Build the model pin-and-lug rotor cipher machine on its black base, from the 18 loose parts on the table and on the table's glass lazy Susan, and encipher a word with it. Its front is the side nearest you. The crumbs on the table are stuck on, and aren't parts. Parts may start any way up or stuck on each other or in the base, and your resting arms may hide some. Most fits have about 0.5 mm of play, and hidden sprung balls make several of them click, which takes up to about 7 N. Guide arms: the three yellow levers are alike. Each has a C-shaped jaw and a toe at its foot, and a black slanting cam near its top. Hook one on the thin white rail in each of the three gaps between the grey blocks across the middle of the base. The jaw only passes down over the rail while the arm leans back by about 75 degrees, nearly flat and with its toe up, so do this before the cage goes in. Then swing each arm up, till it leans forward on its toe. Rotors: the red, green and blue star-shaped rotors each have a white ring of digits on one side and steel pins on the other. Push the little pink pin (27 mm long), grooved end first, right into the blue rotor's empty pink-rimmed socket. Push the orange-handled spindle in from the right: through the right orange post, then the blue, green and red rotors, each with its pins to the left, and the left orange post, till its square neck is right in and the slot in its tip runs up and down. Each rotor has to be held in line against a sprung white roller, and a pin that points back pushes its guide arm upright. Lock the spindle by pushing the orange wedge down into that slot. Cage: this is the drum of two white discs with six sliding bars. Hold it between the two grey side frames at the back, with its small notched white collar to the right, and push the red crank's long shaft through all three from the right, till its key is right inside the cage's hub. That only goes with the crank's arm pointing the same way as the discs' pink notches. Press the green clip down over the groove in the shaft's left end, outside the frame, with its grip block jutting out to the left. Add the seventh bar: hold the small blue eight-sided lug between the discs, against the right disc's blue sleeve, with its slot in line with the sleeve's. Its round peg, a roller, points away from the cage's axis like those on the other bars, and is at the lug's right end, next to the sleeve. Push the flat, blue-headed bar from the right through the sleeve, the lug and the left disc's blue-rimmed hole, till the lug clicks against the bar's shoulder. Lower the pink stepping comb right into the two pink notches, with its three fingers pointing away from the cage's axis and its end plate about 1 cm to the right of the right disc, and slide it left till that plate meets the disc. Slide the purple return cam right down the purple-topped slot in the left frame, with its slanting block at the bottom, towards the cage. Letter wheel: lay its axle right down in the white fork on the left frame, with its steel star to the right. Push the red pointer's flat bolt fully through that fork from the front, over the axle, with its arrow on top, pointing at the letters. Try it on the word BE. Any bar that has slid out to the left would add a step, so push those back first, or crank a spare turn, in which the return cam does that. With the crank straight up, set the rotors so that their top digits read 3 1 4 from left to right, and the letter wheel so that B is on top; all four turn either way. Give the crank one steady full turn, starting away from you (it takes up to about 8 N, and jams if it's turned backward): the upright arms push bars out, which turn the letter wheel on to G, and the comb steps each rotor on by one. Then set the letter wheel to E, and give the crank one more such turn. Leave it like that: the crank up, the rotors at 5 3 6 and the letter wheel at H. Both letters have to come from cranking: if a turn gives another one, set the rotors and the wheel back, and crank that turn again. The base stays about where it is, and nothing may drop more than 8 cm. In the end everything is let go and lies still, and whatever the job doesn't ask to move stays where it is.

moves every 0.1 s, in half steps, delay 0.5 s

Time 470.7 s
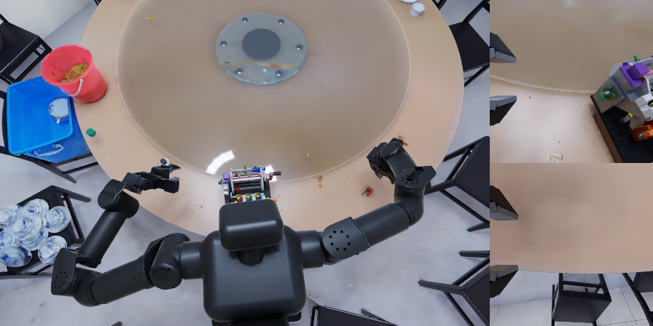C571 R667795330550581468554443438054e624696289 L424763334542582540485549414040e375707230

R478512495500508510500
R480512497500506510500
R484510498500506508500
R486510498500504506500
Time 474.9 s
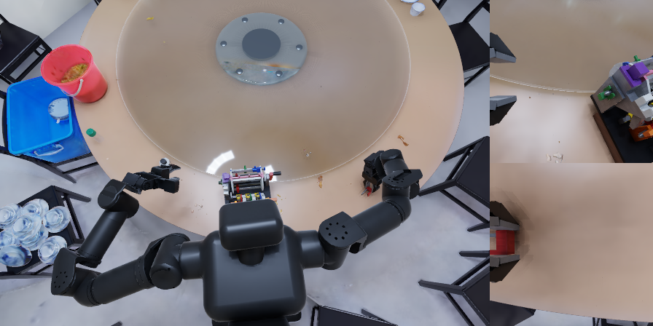C571 R654812324522589461554456428030e621707291 L424763334542582540485549414040e375707230

R506448498500498498490
R530448499500486488490
R548458497497474478490
R550466499495472476490
R548470503497472478490
R546470511499470478490
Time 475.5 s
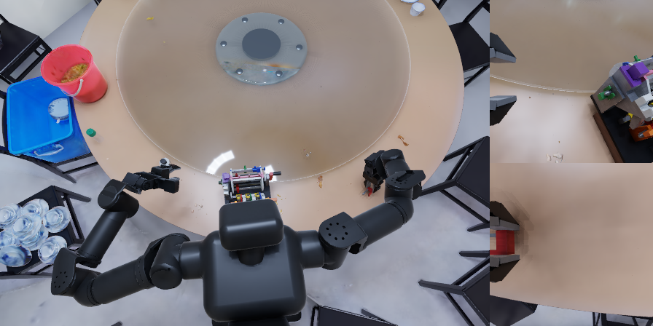C571 R655808323523589460553454429030e622705289 L424763334542582540485549414040e375707230

R546470515499470478490
R539472523499470478490
R535472527501470480490
R529472533501468482490
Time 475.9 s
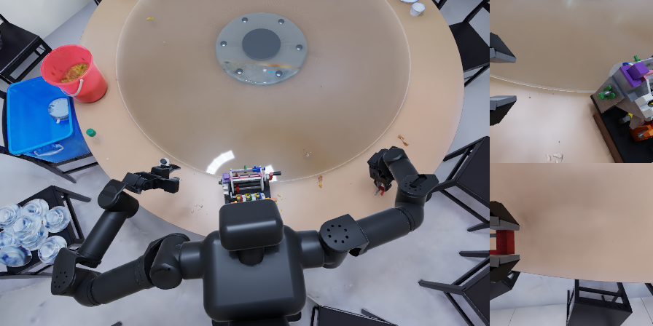C571 R665799323543583464557444440030e626699284 L424763334542582540485549414040e375707230

R525472537501468482490
R515474542504466484490
R511474544506466484490
R507474548506466484490
